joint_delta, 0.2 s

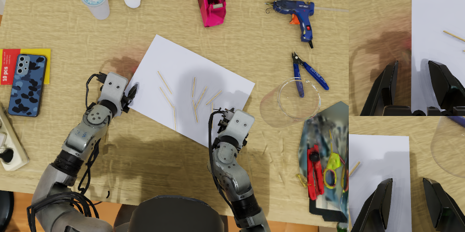R joints -18 -12 22 -11 39 28 -54, 310 -142 19, 79 -29 -54, -34 -94 1, 36. L joints -25 45 -18 -1 -46 32 2, 352 165 21, 77 -27 -58, -32 -95 1, 38. Camera 149 32 844, 16 0 -99, 14 -99 2

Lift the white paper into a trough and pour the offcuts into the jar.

R500503504520491483511501 L502491490518512484491499
